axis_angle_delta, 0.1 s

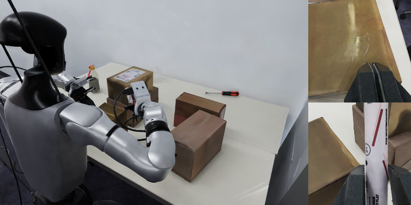R 264 -73 179, 45 83 -33, 88 -48 -1, 15. L 199 57 153, -4 -89 -46, -99 8 -7, 0. Camera -273 -499 595, 73 46 -51, 53 -85 1

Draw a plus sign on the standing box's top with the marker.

right position: 0.8 -1.9 -3.0; rotation: -0.88 0.38 -0.30 10.4; gripper: 0.0
left position: 0.0 0.1 -0.3; rotation: 0.62 0.78 0.06 1.3
